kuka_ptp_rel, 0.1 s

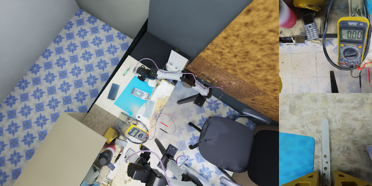R joints 17 145 118 -33 5 9, 580 -153 14, 50 6 -86, 11 -99 -1, 10. L joints 12 78 97 -83 5 12, 277 353 308, 45 0 -90, -2 -100 -1, 93. Camera 389 137 1120, 9 -14 -99, -84 -54 0

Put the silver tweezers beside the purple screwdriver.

R: PTP_REL {A1 -0.09, A2 0.05, A3 0.13, A4 -0.11, A5 -0.44, A6 -0.12}
R: GRIP(25.2)
